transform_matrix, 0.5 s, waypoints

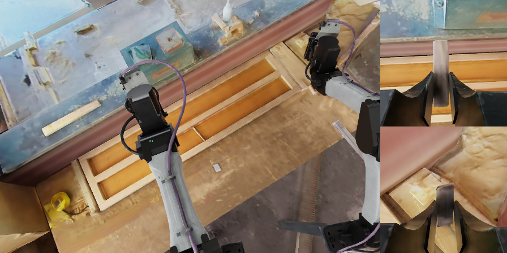R 666 -310 66, 87 -41 -27, -40 -91 8, 23. L 466 331 225, 79 25 -56, 31 -95 0, 21. Camera 135 205 899, 34 1 -94, -18 -98 -8
right matrix: 0.280 -0.401 0.872 0.666 -0.037 -0.912 -0.408 -0.310 0.959 0.082 -0.270 0.066; gripper: 0.023
left matrix: 0.533 0.307 0.788 0.466 0.175 -0.952 0.252 0.331 0.828 0.004 -0.561 0.225; gripper: 0.021

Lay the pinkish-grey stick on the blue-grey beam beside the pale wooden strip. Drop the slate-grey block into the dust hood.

right matrix: 0.124 -0.479 0.869 0.714 -0.043 -0.877 -0.478 -0.355 0.991 0.022 -0.129 0.080; gripper: 0.000
left matrix: 0.545 0.322 0.774 0.529 0.185 -0.947 0.263 0.416 0.818 -0.001 -0.576 0.227; gripper: 0.000
